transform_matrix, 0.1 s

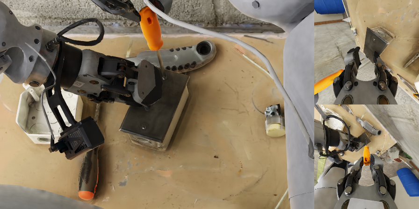R 475 1 221, 1 -3 -100, 64 -77 3, 19. L 431 17 69, 1 -78 -63, 0 63 -78, 36. Camera -4 -180 979, 41 18 -89, 11 -98 -14
right matrix: 0.767 0.641 0.007 0.475 0.641 -0.767 -0.035 0.001 -0.017 0.031 -0.999 0.221; gripper: 0.019
left matrix: -1.000 0.000 0.006 0.431 -0.005 0.632 -0.775 0.017 -0.004 -0.775 -0.632 0.069; gripper: 0.036

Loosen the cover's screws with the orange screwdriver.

right matrix: 0.678 0.735 0.011 0.473 0.735 -0.677 -0.040 0.001 -0.022 0.035 -0.999 0.219; gripper: 0.000
left matrix: -1.000 -0.008 0.005 0.430 -0.009 0.641 -0.768 0.020 0.002 -0.768 -0.641 0.065; gripper: 0.038
